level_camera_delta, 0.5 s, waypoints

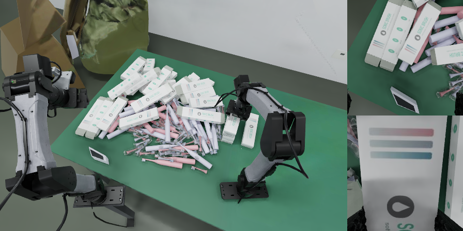R 306 776 513, 7 98 17, 92 0 -40, 54. L -370 562 434, -1 88 47, 100 -2 4, 94. Camera 884, 0 83 56, 100 0 0

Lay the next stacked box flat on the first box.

R603512477502496500459 L500500500
